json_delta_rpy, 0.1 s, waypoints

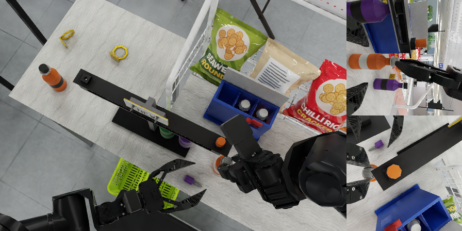R 363 -53 160, 14 26 -96, 86 -51 -1, 26. L 304 -6 109, 75 -65 -12, -65 -76 0, 73. Camera 208 27 975, 23 12 -96, 46 -89 0

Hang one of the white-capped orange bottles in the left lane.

{"right": {"position": {"x": 0.7, "y": -1.4, "z": 1.5}, "rotation": {"roll": 0.1, "pitch": 0.2, "yaw": -0.4}, "grip": 0.49}, "left": {"position": {"x": 0.1, "y": -0.5, "z": -0.1}, "rotation": {"roll": -0.1, "pitch": 0.0, "yaw": -0.1}}}
